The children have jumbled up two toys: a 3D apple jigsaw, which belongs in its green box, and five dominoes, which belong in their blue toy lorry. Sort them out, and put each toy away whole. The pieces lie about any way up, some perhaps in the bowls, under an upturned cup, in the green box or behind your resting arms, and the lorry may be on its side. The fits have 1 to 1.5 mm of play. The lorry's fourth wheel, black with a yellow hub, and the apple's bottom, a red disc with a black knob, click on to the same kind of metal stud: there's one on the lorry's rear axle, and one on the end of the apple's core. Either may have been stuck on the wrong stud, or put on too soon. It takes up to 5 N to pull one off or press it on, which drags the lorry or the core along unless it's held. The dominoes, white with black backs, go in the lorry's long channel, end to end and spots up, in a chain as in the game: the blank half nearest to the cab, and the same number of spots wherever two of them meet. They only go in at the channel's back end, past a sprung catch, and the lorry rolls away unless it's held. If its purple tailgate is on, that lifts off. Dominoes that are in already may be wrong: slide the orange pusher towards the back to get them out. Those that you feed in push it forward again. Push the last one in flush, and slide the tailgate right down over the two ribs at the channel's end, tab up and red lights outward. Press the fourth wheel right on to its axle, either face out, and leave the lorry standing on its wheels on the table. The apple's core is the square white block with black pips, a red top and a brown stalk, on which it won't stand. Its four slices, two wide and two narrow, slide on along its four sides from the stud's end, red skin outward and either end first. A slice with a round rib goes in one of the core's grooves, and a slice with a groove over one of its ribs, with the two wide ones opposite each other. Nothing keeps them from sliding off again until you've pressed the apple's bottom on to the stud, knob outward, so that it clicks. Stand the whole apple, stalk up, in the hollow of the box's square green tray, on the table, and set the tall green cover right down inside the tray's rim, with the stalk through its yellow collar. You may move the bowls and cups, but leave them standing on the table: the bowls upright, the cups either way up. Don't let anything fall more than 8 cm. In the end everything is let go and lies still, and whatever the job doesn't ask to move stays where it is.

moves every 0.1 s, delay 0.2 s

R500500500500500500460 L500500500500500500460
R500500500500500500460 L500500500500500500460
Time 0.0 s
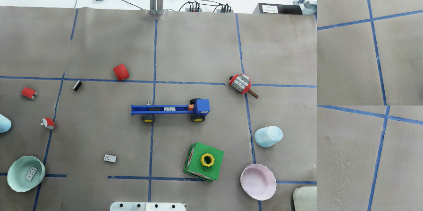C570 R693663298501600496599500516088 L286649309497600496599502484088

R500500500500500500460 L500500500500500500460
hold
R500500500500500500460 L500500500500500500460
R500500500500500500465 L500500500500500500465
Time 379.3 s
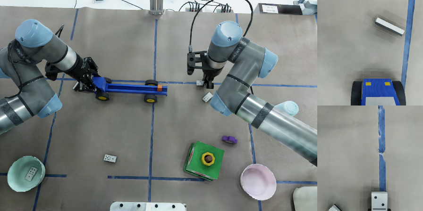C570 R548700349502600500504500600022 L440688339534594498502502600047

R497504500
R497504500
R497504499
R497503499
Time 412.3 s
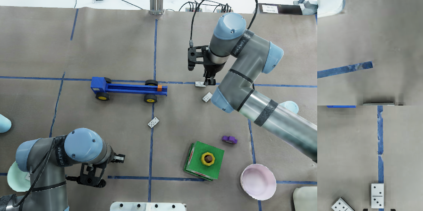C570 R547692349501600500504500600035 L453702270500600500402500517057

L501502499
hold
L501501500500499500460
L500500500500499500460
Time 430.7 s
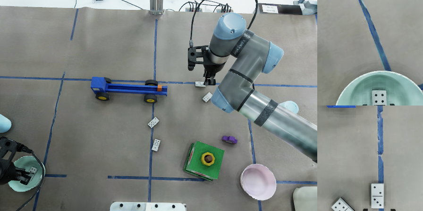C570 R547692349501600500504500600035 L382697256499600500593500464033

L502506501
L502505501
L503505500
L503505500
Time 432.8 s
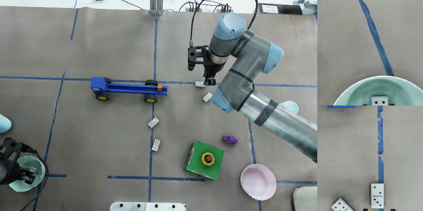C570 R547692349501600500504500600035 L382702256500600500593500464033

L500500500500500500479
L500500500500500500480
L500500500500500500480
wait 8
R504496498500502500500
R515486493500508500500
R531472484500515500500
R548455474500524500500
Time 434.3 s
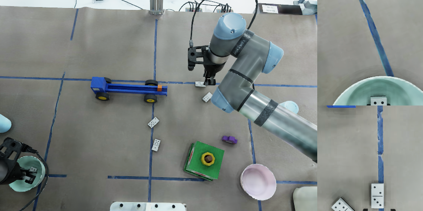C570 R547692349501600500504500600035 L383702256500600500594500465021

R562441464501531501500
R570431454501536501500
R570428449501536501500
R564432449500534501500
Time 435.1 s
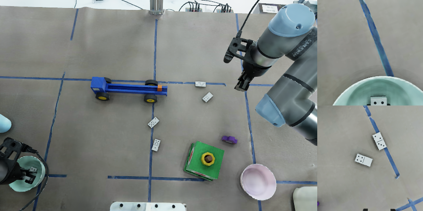C570 R572667331500600500547500588035 L383702256500600500594500465021

R505494495
R502497498
R501498499
hold
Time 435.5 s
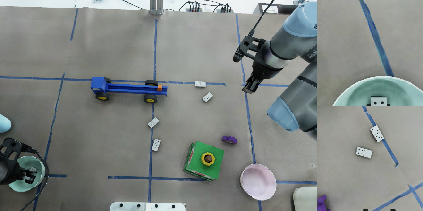C570 R575663328500600500553500585035 L383702256500600500594500465021

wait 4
L500476500
L500452500
L504438502
L508432504500501500490
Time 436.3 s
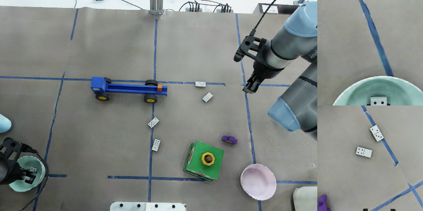C570 R576663328500600500553500585035 L383700256500600500594500465021

L525434512500503500490
L540437519500504500490
L553438525500506500490
L564439529500507500490
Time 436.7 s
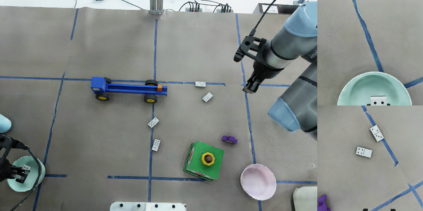C570 R576663328500600500553500585035 L385685257500600500593500464021

L551453523500505500490
L553453525500506500490
L555452526500506500490
L561447529500506500490
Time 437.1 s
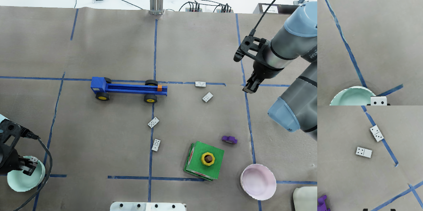C570 R575663328500600500553500585035 L399672263499600500591500459021

L567443531500507500490
L552454524500505500490
L554453525500506500490
L555452526500506500490
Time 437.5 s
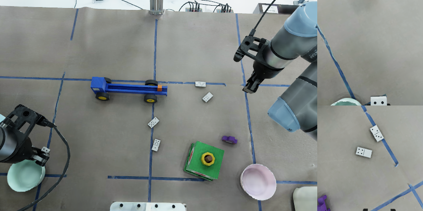C570 R575663328500600500553500585035 L413660269499600500589501455021

L544462520500505500490
L532472515500503500490
L518483508
L509492504
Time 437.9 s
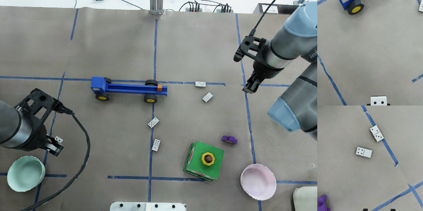C570 R575663328500600500553500585035 L425650275499600500587501451021

L504496502
L501498501
hold
hold
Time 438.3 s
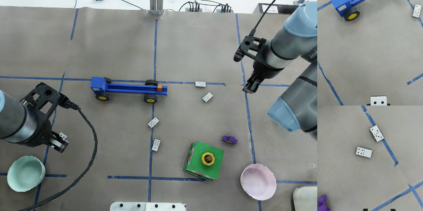C570 R575663328500600500553500585035 L429647276499600500587501450021

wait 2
L502503502
L510510507500501499490
L522521514500502500490
L537533523500504499490
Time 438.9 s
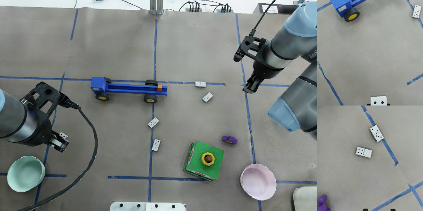C570 R575663328500600500553500585035 L429647276499600500587501450021

L552546532500506500490
L567556540500507500490
L580564546500508500490
L591569550500509500490
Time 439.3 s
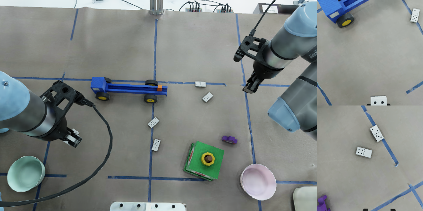C570 R575663328500600500553500585035 L436654281499600500585500448021

L599571552500510500490
L578554539500508500490
L582553539500508500490
L585550538500509499490
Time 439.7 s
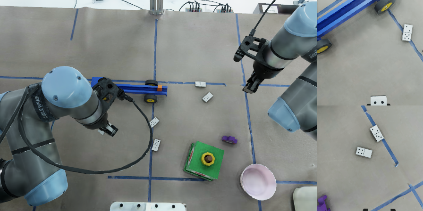C570 R575663328500600500553500585035 L457670292499600500581501442021

L593551539500510499490
L598550539500510499490
L597545536500510500490
L591539532500509500490
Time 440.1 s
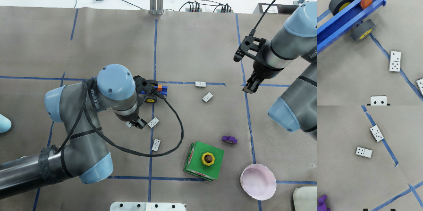C570 R575663328500600500553500585035 L477682302500600500577500436021

L582531526500509500490
L571524521500508500490
L557518515500506500490
L542512510500505500490
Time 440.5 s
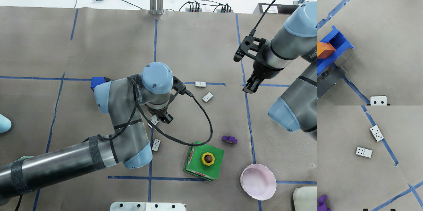C570 R575663328500600500553500585035 L499692310500600500572500430021

L527507505500503500490
L517504502
L509502500
L506501500
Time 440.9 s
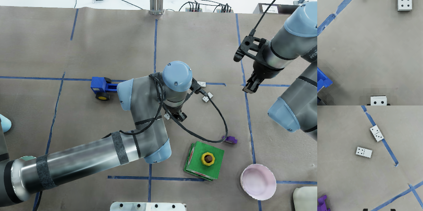C570 R575663328500600500553500585035 L510696312499600500569500427021

L504500499
L503500499
L502500499
hold
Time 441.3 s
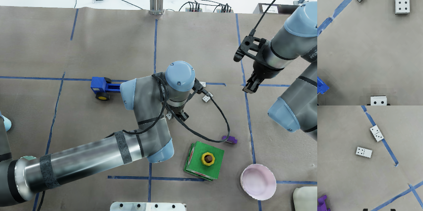C570 R575663328500600500553500585035 L512696313499600500568500427021

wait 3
L500501500
L500502500
L500503500
L499504500
L500504500
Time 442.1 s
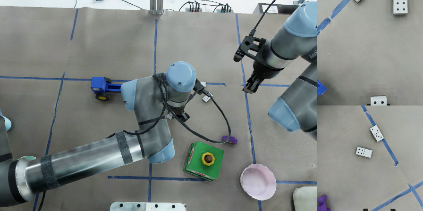C570 R575663328500600500553500585035 L512696312500600500568500427021

L500504500
L500504500
L500504500
L500504500
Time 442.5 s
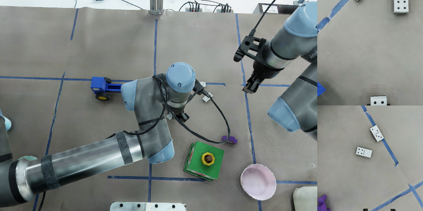C570 R575663328500600500553500585035 L512697312500600500568500427021

L500504500
L500504500
L500504500
L500504500
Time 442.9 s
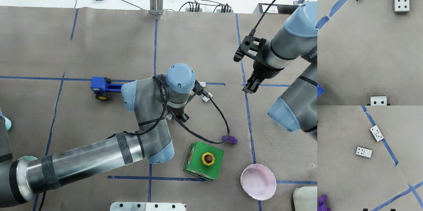C570 R575663328500600500553500585035 L512698312500600500568500427021

L500504500
L500504500
L500504500
L500504500
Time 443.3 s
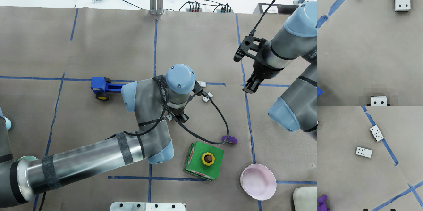C570 R575663328500600500553500585035 L512699312500600500568500427021

L500504500
L500504500
L500504500
L500504500
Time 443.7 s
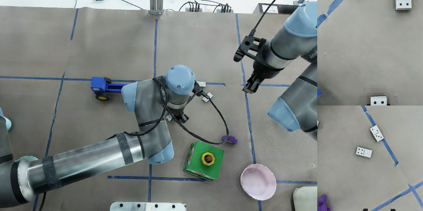C570 R575663328500600500553500585035 L512700312500600500568500427021

L500504501
L500504501
L500504501
L500504500
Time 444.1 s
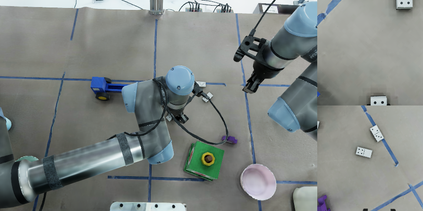C570 R575663328500600500553500585035 L512701312500600500568500427021

L500503500
L500502500
hold
hold
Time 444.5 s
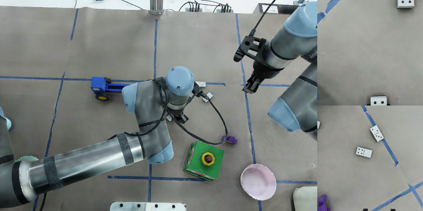C570 R575663328500600500553500585035 L512702312500600500568500427021

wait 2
L500500500500500500514
L500500500500500500514
L500500500500500500514
L500500500500500500514
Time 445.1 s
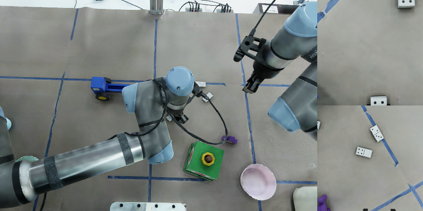C570 R575663328500600500553500585035 L512702312499600500568500427021

L500500500500500500511
hold
hold
hold
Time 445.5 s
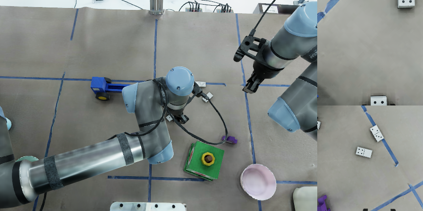C570 R575663328500600500553500585035 L512702312499600500568500427035

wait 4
L500481500
L500462500
L500444500500500500516
L498433501500500500516
L496447501500500500516
L497463501500500500516
L497479501
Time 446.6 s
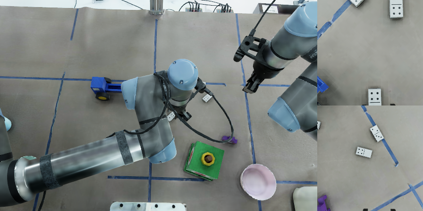C570 R575663328500600500553500585035 L513691312500600500568500427041

L497490501
L497495501
L497498501
L497499501
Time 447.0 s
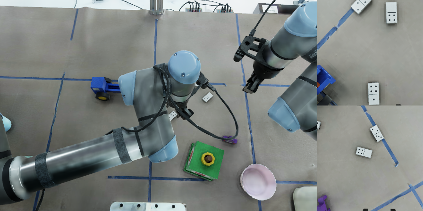C570 R575663328500600500553500585035 L513684312500600500568500427051

L498500501
hold
hold
hold
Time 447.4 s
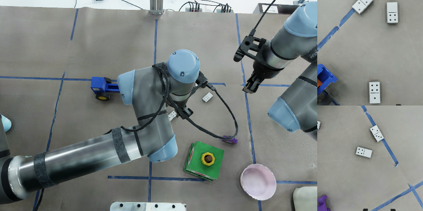C570 R575663328500600500553500585035 L512683312500600500568500427051

hold
L496502503500501499500
L485504511500505497500
L467506523500511494500
L446506536500518491500
L424504547501525488500
L404500553502531485500
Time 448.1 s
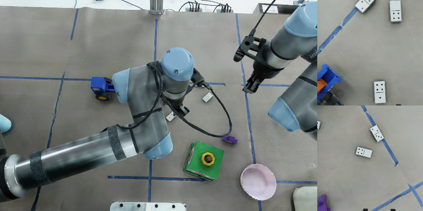C570 R575663328500600500553500585035 L508684315502600500565499424051

L388493554504536483500
L410492541504529486500
L404485536505531486500
L401479530507532486500
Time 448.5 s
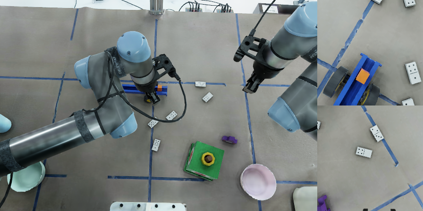C570 R575663328500600500553500585035 L488685328513599499545493411051

L396474525509534485500
L398470520510534485500
L410471513510530487500
L431476507508523490500
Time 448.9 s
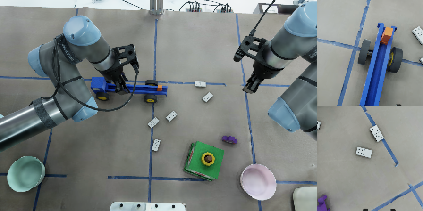C570 R575663328500600500553500585035 L464681336524597498519493402051

L455483503506515494500
L474489501503509496500
L487494500502505498500
L494497500
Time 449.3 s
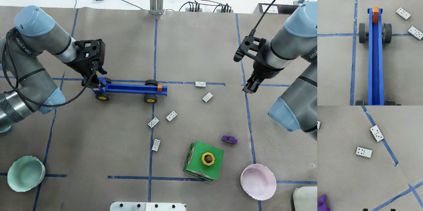C570 R575663328500600500553500585035 L446676339533594499498499400051

L498498500
hold
hold
hold
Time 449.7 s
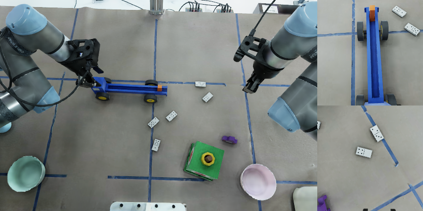C570 R575663328500600500553500585035 L444675339534594499495500400051

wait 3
L505504500
L510507500
L515511500
L518514499
L520515499
L520516499500499500500
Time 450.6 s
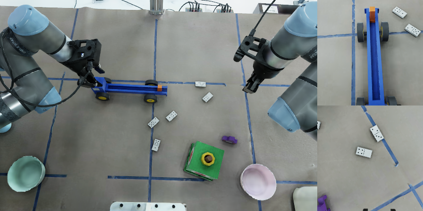C570 R575663328500600500553500585035 L445675340534594499495501400051

L521516499
L518514499
L518514499
L518514499
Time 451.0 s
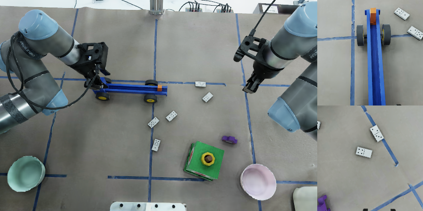C570 R575663328500600500553500585035 L450679339534594499496501400051

L519515500
L520516500
L520516500
L519516499
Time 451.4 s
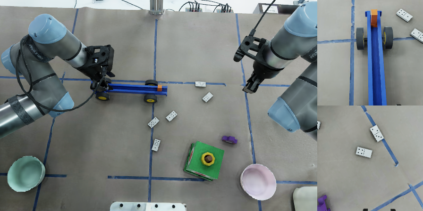C570 R575663328500600500553500585035 L454682339534594499496501400051

L518515499500499500500
L516513499
L514511499
L511511499
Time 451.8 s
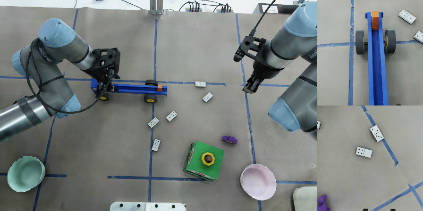C570 R575663328500600500553500585035 L458685339534594499496501400051

L509511499
L508511499
L507511499
L507511499
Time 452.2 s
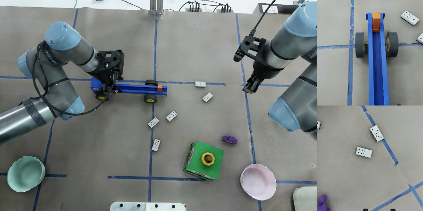C570 R575663328500600500553500585035 L461688339534594500497501400051

L506510499
L505509499
L505508499
L505508499
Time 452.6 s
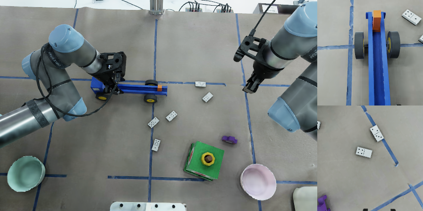C570 R575663328500600500553500585035 L462690339534594500497501400051

L504507499
L504507500
L504506500
L504506499
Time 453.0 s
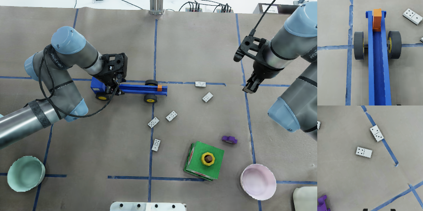C570 R575663328500600500553500585035 L463692339534594500497501400051

L503505499
L503505499
L503505499
L503505499
